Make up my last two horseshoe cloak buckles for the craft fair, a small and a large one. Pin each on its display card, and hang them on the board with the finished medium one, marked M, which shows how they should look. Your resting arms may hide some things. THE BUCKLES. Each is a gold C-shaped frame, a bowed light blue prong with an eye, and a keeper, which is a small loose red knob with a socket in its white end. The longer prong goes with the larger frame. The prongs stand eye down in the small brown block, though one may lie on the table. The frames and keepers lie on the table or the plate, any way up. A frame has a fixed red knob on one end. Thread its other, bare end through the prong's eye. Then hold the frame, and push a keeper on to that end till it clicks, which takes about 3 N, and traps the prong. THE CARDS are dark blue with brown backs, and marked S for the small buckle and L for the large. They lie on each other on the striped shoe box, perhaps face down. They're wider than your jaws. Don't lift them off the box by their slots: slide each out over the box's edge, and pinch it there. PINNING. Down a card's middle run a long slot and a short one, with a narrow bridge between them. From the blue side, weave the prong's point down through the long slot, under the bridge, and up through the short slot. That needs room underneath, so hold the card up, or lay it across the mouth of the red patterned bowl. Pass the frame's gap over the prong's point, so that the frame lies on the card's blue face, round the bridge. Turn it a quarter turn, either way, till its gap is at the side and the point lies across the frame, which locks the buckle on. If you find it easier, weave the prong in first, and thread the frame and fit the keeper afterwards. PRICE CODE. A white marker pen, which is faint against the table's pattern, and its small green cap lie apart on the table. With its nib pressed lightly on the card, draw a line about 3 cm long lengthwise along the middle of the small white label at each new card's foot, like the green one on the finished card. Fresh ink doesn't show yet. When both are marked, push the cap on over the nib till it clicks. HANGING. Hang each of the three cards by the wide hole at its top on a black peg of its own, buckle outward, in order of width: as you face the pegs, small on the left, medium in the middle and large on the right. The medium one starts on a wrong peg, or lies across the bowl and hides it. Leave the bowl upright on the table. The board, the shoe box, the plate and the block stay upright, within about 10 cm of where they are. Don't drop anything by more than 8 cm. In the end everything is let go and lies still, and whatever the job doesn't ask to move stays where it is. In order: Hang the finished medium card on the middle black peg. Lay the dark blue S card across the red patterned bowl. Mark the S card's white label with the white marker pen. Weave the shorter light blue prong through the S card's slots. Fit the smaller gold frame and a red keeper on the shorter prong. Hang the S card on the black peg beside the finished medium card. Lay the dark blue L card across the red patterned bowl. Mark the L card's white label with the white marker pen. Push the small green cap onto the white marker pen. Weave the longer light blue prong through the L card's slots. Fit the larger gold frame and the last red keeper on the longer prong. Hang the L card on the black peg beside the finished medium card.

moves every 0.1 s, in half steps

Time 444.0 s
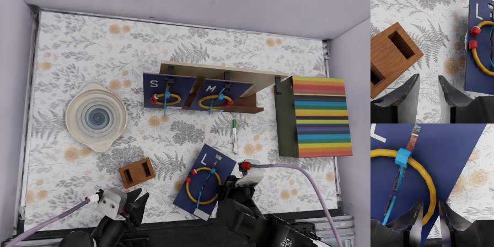C577 R558656217497587549599509490018 L498645218554544572582455466021

R513524492
R514524491496500495500
R514522491496498495500
R510516493
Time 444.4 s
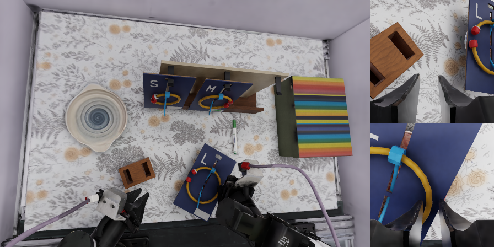C577 R559658216498588548599508490018 L498645218554544572582455466021

R505508496
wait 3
R501488496
R499474494
R500462493
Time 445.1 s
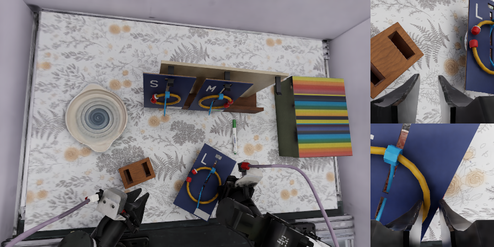C577 R560659216499588548599507490018 L498645218554544572582455466021

R499450492
R504448498497498518500
R508450503494496535500
R516460505490492550500
